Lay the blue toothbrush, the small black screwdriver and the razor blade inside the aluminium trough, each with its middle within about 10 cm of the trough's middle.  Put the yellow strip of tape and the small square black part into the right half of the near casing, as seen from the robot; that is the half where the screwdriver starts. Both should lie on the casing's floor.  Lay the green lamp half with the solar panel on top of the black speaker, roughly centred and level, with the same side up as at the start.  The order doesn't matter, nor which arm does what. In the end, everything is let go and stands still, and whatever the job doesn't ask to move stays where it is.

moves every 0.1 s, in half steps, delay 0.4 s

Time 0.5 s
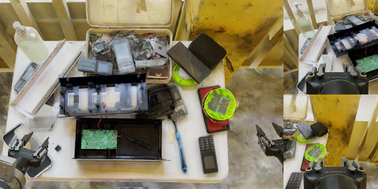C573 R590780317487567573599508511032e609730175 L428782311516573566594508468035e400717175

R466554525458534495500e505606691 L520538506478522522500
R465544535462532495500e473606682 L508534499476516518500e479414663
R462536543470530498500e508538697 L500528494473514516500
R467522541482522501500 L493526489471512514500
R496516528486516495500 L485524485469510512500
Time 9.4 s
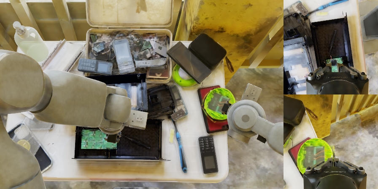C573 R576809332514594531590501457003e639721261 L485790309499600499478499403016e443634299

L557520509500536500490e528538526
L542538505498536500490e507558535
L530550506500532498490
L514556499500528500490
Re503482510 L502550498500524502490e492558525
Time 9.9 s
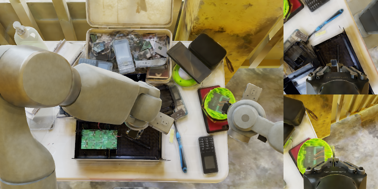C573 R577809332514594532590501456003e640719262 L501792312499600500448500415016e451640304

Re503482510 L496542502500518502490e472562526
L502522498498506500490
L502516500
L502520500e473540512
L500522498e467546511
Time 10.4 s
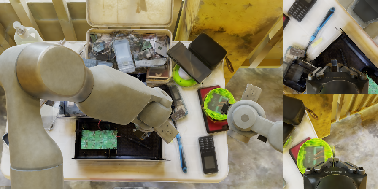C573 R577809332514594531590501457003e640718263 L504804312499600500429500430016e452653310

L500516496
Re503484510 L502510500
Re503482510 L500510502
L500512502e480528504
L498512502e476532504
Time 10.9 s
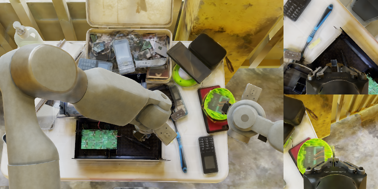C573 R577809332514594531590501457003e640717264 L504809312499600500428499430016e447662313

L500510498
L502506500
hold
Le492506499
Le492506499
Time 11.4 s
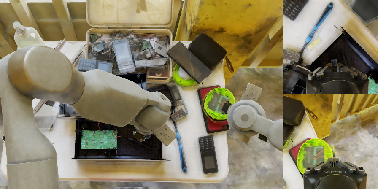C573 R577809332514594531590501457003e640715265 L504812312499600500428499430016e445667314

hold
hold
hold
R500484500 L500498500500502500514
R500468500 L500498500500502500511
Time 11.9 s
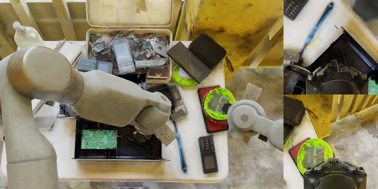C573 R577809332514594531590501457002e641715265 L505812312499600500428499430016e444668314

R498446504 L500496500500500500509
R496434504 L500494500e484506499
R494444530 L500474500e474494496
R490462551 L500458496498498498500
R491480565 L496464496497486492494
R492490570e481496543 L489482491491472487494
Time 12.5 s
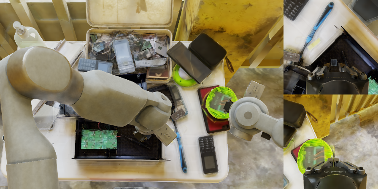C573 R577800332515594531590500456002e641713266 L504811313499600500428500431026e442668314

R494496570e478494544 L475488482489468487495
R494498570 L470486476491470487500
R493500568 L468488473493476489500e444484475
R493500568 L472492474493482491500e462476479
R492498570 L479494486496490496500
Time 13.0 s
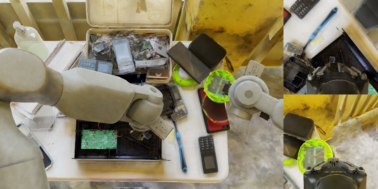C573 R575795347514594531590501457002e637712273 L502804311507600496441500419021e431667311

R492498570e472490544 L487498491498494498500
R492500570e472488544 L496500494
R496498570 L496500498e520474502
R497500540 Le528466504
R495504534
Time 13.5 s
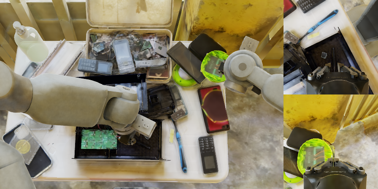C573 R572795364514594531590501457002e631713283 L496802307514599492454500411020e420665306

R495510540 L498502498
R495508542e480486526
R500504524e490480519 Le524476502
R501510512 Le528470502
R498520504 L496500502
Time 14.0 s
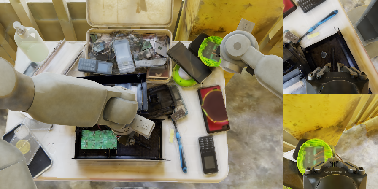C573 R571796376514594531590501457002e625712290 L496802307514599493454500411020e422661306

R498522502
R500518500
R500514500 Le520480502
R498514500e500490506 Le522480502
R498514500e498488506
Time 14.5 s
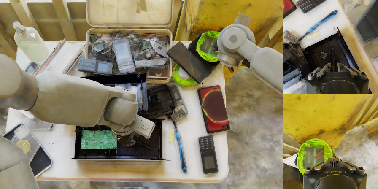C573 R571799380514594532590501456002e622710294 L496802307514599492454500411020e425659307

R500510502
R500510502
R498506502
R498504500
hold
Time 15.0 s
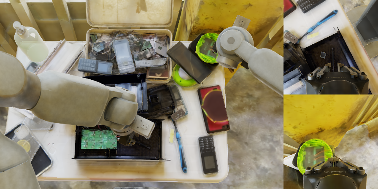C573 R571802380514594531590501456002e622710295 L496802307514599492454500411020e427657307

hold
hold
R500502500502498500514 L504522500498494498500
R500500500502500500514 L508542499498490498500
R500498496500500500511 L506546498500492500500
R498496498 L506538500500494502500
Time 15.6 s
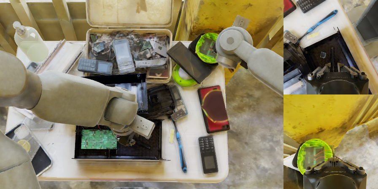C573 R571803380514594531590501456002e622710295 L496802307514599492454500411020e427658307

R500476500 L504526500
R500456500 L504516502
R511448491502500500540e521466492 L504508502
R520452478502500500540e532464480 L502506502e512496503
R535462465500500500533 L502502502502500500480e512492501
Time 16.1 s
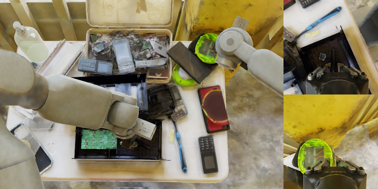C573 R571802379514594531590501457015e623709294 L497811306515599492460499408020e429664310

R536470457500498500514 L500500504502500500480
R538474455502498500505 L498500500500500500489
R536474455 L498500500500500500494
R533476459 L500500500500500500494
R527478466 L500500500500500500494
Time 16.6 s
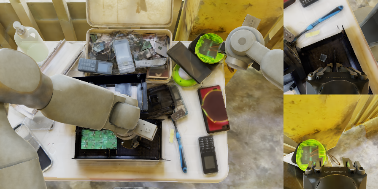C573 R577792373514594531590501456058e629703289 L498812306515599493460500408007e431665311

R520482472
R509488485
R509490489e509480491
R509490487e509478489
R513490487
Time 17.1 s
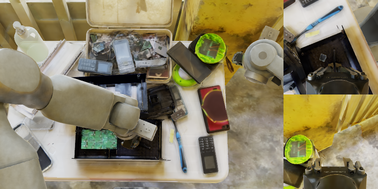C573 R585787363514594532590501457059e638699279 L498812306515599493460500408007e431665311

R507492489
R507494491
R507494493
R505494492
R505494492
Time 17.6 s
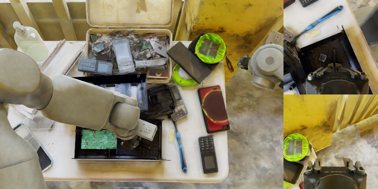C573 R588785360514594532590501457059e641696275 L498812306515599493460500408007e431665311

R505494492
R502496496
Re500490502
R498498502e500490504
R498496502
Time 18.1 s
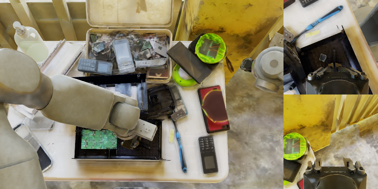C573 R590785357514594532590501457059e642695273 L498812306515599493460500408007e431665311

hold
hold
hold
hold
hold
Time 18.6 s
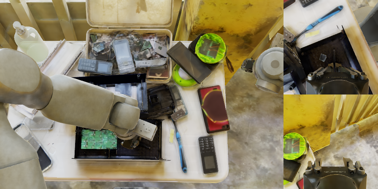C573 R590784357514594532590501457059e642694273 L498812306515599493460500408007e430664310

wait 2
L500484500
L500466500
L500446500
L502434500
L504428500
L502428498
L496432504
L489434509e491438465
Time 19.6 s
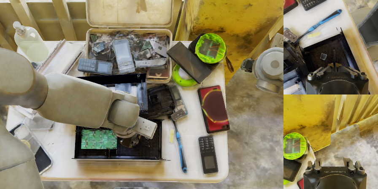C573 R590784357514594532590502457059e642694273 L498803307515599493460500408007e429657307

L474450524500486498493e483448465
L457468535500474500493
L447488540500470502493
L448500546500470500493
L446506548500470500493
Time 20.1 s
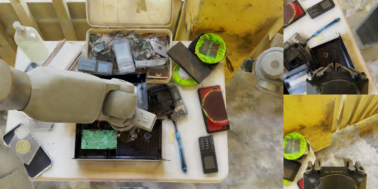C573 R590784357514594532590501457059e642694273 L495786309516598494463500407007e423645300

L444508548502470500493e485492487
L446508548502472500493e493488487
L442508550500472502493
L446506550500472500493
L444508548500472500493
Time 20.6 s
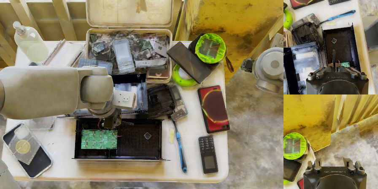C573 R590784357514594532590501457059e642694273 L482785320518598498490499401007e415643294

L444508546500470502493e491502493
L444508546500470502493e496498496
L444506550502472500493
L442508550502472500493
L440510549500472502493e494506500
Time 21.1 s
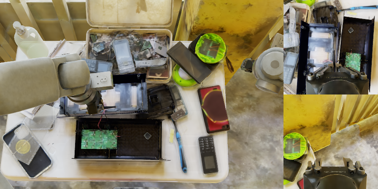C573 R590784357514594532590501457059e642694273 L468787331517599501516499401007e410643292

L444508548500472500493e502502504
L442506550502472500493
L442508548500472502493
L442510548500472502493
L444508548500472500493
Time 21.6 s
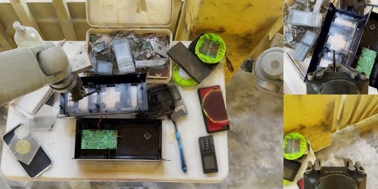C573 R590784357514594532590501457059e642694273 L454789343516598506540499408007e408645291

L440508547500470500493e509506511
L440508547502470500493e517502515
L440508547502474502493
L440508547500472502493
L444512548500472502493
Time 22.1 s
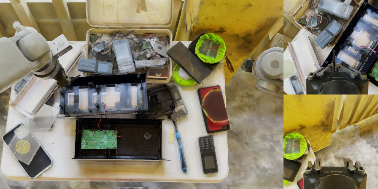C573 R590784357514594532590501457059e642694273 L441791355514598510563498422007e407648292

L446516548500472500493e514522521
L468510530502484500493e523508518
L474522520502492502493
L483534515500492502493
L481538513500492502493
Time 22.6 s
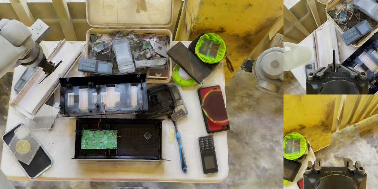C573 R590784357514594532590501457059e642694273 L427794366511599512580498440007e409652295

L493528511
L500524506e523512518
L504522502e527508518
L498518498
L496516498
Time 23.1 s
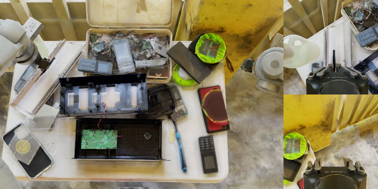C573 R590784357514594532590501457059e642694273 L422801370509599514584500446007e412657299

L500514500
L500512502
L502512502e515506511
L504510502e517504511
L500508498
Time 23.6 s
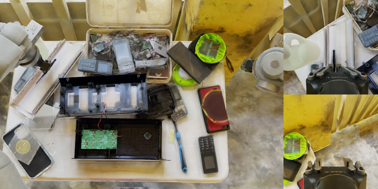C573 R590784357514594532590501457059e642694273 L422805370509599514584500446007e415659302

L498504498
hold
hold
hold
L500500500500500500514
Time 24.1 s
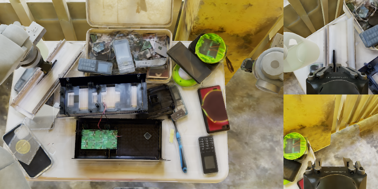C573 R590784357514594532590501457059e642694273 L422807370509599514584500446007e416660303

L500500500500500500510
L500498500500500500508
L500494500
L500468500
L500444500
L504436500500510500500
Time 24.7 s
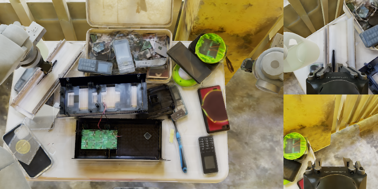C573 R590784357514594532590501457059e642694273 L422807370509599514584500446016e416659303

L507440493500520500500e515452485
L527452486500526502539e523454490
L546464482502532502539
L564480475500530500528
L567490471500526500509
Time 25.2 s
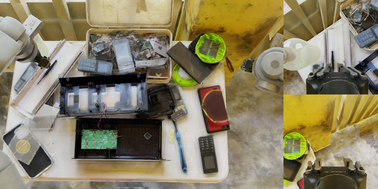C573 R590784357514594532590502457059e642694273 L423795370510599513580500440016e418652301

L570492474500528500500
L566494473500528502500
L570494474502528500500
L570494474502528500500e506488494
L566494473500528502500e502492496
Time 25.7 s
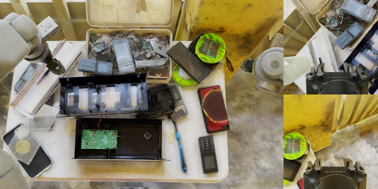C573 R590784357514594532590501457059e642694273 L437790364512599511561502421055e423643299

L570492476500528500500
L568492475502528500500
L568492475502528500500
L568492475502528500500e504498500
L566492475502528502500e496502500
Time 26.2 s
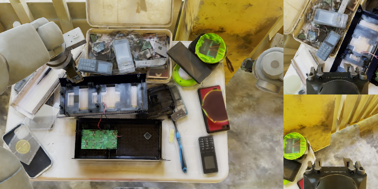C573 R590784357514594532590502457059e642694273 L454788358513599509539503408055e427640299

L568494475500528500500
L570496474500528500500
L568494473500528500500
L566492473502528500500e498510506
L566492477502528500500e489514507
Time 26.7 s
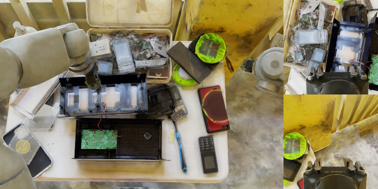C573 R590784357514594532590502457059e642694273 L471786352514599507515505401055e431639299

L570494472500528500500
L568492473500528502500
L568492473500528500500e507514511
L566492479502528500500e495522512
L570494476500528498500
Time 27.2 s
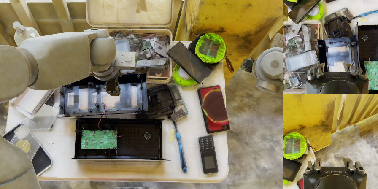C573 R590784357514594532590502457059e642694273 L487785345514599504489506401055e435640301

L570492476502528500500
L566492477502528500500e515520513
L566492477502528500500e505530516
L568492477500526500500
L570492478502528500500
